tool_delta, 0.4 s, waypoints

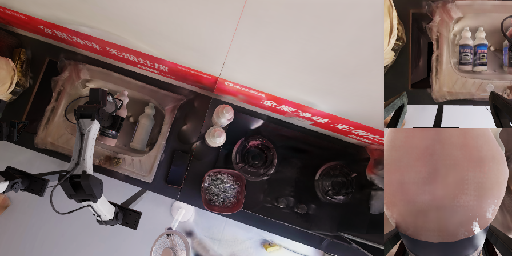R -351 1040 131, -1 100 -1, 95 1 -33, 76. L -638 828 115, 13 89 43, 95 1 -30, 98. Camera 1123, 0 99 10, 100 0 0

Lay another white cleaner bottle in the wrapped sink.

R506510610497501498484 L500500500
